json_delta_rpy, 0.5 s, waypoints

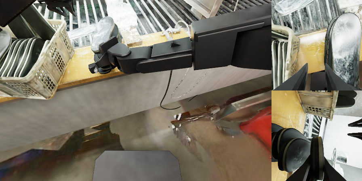R 620 156 153, 71 65 -27, 14 25 96, 18. L 711 277 238, 38 -3 -93, 6 -100 6, 33. Base. Camera 217 23 483, 52 -1 -85, 0 -100 1

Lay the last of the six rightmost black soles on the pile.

{"right": {"position": {"x": 3.6, "y": -0.2, "z": -7.7}, "rotation": {"roll": -2.0, "pitch": -1.0, "yaw": -0.8}, "grip": 0.04}, "left": {"position": {"x": 21.1, "y": 6.7, "z": -6.1}, "rotation": {"roll": 4.2, "pitch": 2.9, "yaw": -0.4}, "grip": 0.30}}
